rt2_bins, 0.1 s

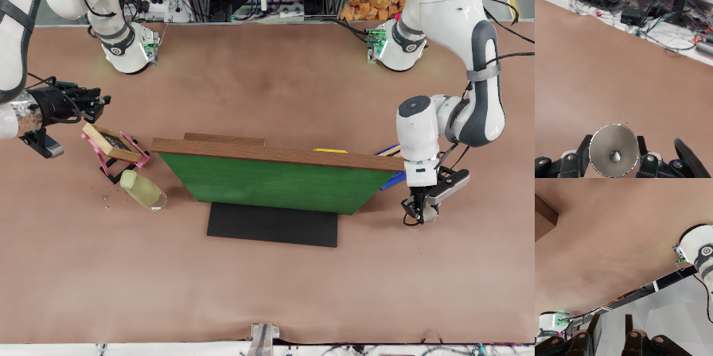R 426 -383 395, -64 35 -68, -57 -81 13, 26. L 667 469 149, 56 34 -76, 52 -85 -1, 46. Camera 870 30 1042, -34 -1 -94, 0 100 -2

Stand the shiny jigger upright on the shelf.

0 128 128 128 128 128 128 178 128 128 128 128 128 128 235
